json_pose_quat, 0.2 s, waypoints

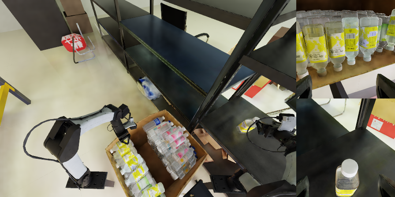R 259 -567 221, 89 -11 -44, -8 -99 9, 78. L 216 210 49, -30 -23 -93, -73 -57 38, 72. Camera -43 51 791, 62 2 -78, 2 -100 -1
{"right": {"position": [0.259, -0.567, 0.221], "rotation": [0.059, 0.847, -0.011, 0.528], "gripper": 0.078}, "left": {"position": [0.216, 0.210, 0.049], "rotation": [0.173, 0.881, -0.431, -0.086], "gripper": 0.072}}

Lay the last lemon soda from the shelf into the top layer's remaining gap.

{"right": {"position": [0.260, -0.580, 0.185], "rotation": [0.032, 0.852, -0.050, 0.521]}, "left": {"position": [0.216, 0.209, 0.049], "rotation": [0.171, 0.882, -0.430, -0.084], "gripper": 0.073}}
